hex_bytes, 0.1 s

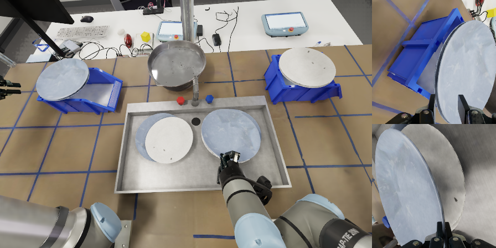R 106 553 112, -2 75 66, -36 61 -71, 5. L -730 459 385, 54 72 44, 56 -69 45, 31. Camera 687, -5 91 41, 100 6 0

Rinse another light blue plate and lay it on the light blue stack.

7AA63486581F8507E2FE8800800800800800800A5B
